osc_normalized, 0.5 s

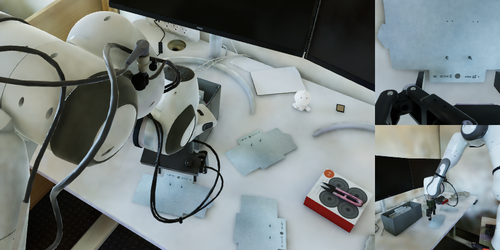R 500 -76 25, -2 1 -100, -13 99 1, 88. Camera -72 -336 915, 62 25 -74, 38 -93 0

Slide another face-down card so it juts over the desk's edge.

[-0.006, 0.001, -0.010, -0.008, -0.002, -0.013, -1.00]
